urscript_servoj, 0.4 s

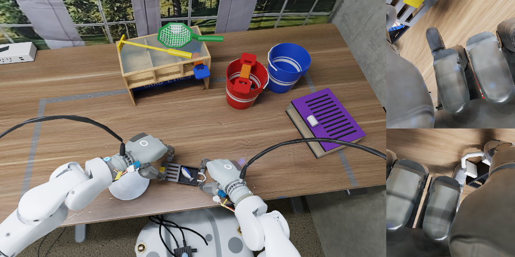R joints -81 -29 -32 -131 -63 -37 21, 375 -55 9, 9 29 -95, -95 30 0, 26, tips -56 -144 233, -53 -180 234, -23 -143 136, -2 -144 133, 17 -150 125. L joints 42 61 46 -120 36 -5 -20, 415 51 58, -2 -11 -99, 91 -42 3, 35, tips -80 141 220, -79 185 221, -45 148 126, -24 151 123, -4 157 116. Camera 158 3 772, 46 -6 -89, -15 -99 -1
servoj([-1.4197, -0.5057, -0.5528, -2.2802, -1.0924, -0.6479, 0.3669]) # right
rq_move(186) # right
set_thumb([-0.056, -0.144, 0.233]) # right
set_index([-0.053, -0.180, 0.234]) # right
set_middle([-0.023, -0.143, 0.136]) # right
set_ring([-0.002, -0.144, 0.133]) # right
set_little([0.017, -0.150, 0.125]) # right
servoj([0.7284, 1.0722, 0.8004, -2.0882, 0.6293, -0.0947, -0.3482]) # left
rq_move(162) # left
set_thumb([-0.080, 0.141, 0.220]) # left
set_index([-0.079, 0.185, 0.221]) # left
set_middle([-0.045, 0.148, 0.126]) # left
set_ring([-0.024, 0.151, 0.123]) # left
set_little([-0.004, 0.157, 0.116]) # left

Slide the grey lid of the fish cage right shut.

rq_move(255) # right
servoj([0.7778, 1.0898, 0.7704, -2.0861, 0.5516, -0.0375, -0.3185]) # left
rq_move(157) # left
